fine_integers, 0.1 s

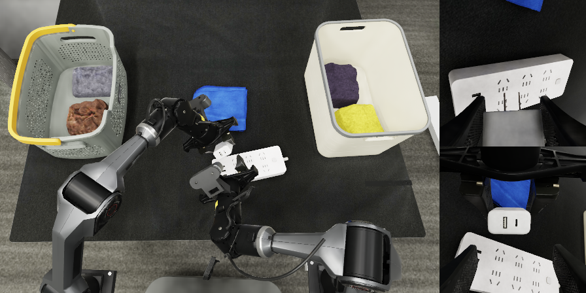R 280 -51 158, 84 -4 -54, 29 -81 51, 69. L 361 -44 111, -4 -51 -86, 24 -84 48, 47. Camera 36 -21 958, 35 -2 -94, -4 -100 0
27971,-5079,15827,23885,7445,12744,6940,36107,-4366,11067,25972,3067,-1462,4733

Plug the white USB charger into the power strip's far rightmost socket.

28313,-4767,16267,23600,7339,13060,6960,35876,-4565,11663,25862,3340,-1616,267
